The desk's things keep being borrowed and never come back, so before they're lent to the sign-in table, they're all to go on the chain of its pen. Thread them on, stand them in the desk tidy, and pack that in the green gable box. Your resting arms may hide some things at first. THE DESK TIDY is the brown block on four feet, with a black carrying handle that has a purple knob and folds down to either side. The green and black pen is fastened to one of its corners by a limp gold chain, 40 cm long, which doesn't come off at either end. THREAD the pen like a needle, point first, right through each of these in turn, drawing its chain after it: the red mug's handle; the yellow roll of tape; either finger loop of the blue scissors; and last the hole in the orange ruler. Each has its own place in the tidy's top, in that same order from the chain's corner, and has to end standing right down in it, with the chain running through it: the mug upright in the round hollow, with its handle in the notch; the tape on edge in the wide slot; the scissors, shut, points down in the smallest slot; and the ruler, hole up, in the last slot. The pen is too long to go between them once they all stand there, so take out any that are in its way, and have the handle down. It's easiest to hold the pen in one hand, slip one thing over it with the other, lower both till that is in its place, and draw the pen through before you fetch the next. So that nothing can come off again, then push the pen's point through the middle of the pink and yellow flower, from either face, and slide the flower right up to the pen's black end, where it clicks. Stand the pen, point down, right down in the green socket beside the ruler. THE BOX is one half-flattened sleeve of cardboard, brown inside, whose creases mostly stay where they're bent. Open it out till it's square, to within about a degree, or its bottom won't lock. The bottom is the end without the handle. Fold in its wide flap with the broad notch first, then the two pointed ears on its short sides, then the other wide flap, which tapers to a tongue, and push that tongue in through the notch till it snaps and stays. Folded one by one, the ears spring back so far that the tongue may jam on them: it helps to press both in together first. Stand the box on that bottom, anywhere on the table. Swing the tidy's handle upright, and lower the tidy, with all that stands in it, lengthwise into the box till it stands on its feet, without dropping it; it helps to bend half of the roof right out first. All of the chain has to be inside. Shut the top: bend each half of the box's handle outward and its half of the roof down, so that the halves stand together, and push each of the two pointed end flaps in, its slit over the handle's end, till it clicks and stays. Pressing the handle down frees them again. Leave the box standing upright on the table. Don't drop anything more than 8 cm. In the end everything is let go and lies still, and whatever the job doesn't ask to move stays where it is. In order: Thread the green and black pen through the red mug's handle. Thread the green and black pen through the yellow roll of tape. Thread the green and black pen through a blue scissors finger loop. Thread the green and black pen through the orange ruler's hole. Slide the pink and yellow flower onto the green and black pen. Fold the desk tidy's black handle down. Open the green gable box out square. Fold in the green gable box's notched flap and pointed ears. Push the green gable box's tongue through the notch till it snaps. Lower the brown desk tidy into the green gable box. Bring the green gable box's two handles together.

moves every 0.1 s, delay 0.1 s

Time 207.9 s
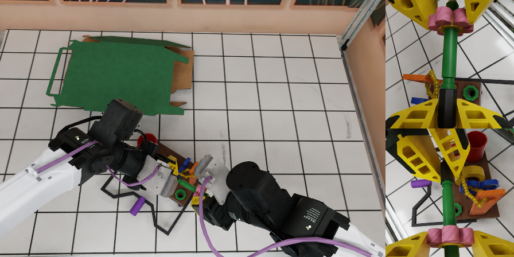C563 R509667297440570539559506581033 L497672307575566490458535416014

R466495517505498512490 L532463468496516478490
R467494516505498513490 L533462467496517478490
R468492515506498513490 L534460466496517477490
R470490514506498513490 L535459465496518476490
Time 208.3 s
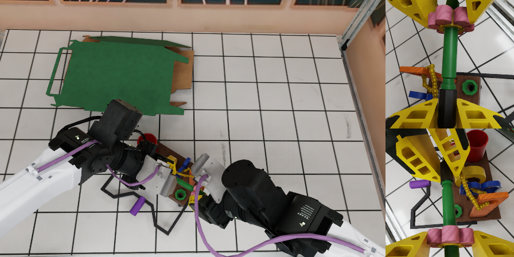C563 R507668298440570538559506580033 L495674308573568492459534416014

R470490514506498513490 L536458465496518475490
R470490514506498513490 L536458465496518475490
R470490514506498513490 L536458465496518475490
R470489514506498513490 L536458465496518475490
R470490514506498513490 L536458465496518475490
R470489513506498513490 L536458465496518475490
R470489513506498513490 L536458465496518475490
R470489513506498513490 L536457465496518475490
R470489514506498513490 L536458465496518475490
R470489513506498513490 L536458465495518475490
R470489513506498513490 L536457465495518475490
R500500500500500500490 L536457465495518475490
L536457465496518475490
R503499498 L536457465496518475490
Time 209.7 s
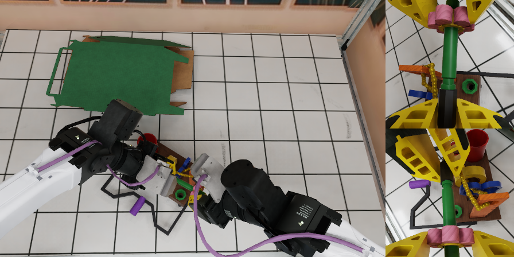C563 R508668298441571538559506580033 L496674308573568492459534416014

R501504499 L534459466495517476490
R499504501 L531460467495517477490
R497506502 L529461468495516478490
R498508502 L523465473495513481490
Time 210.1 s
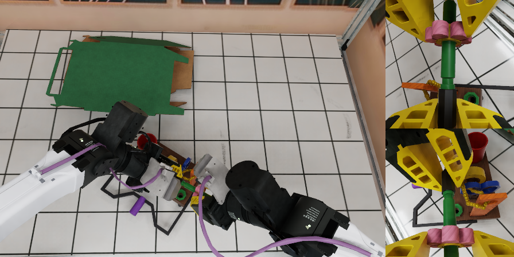C563 R508666297438569538558507581033 L500671304577563487456537418014

R503513501498501496490 L512473484496508486490
R508518500498502493490 L506479489497506490490
R508518499498502493490 L505481490497505491490
R509518499498502493490 L505481490498505491490
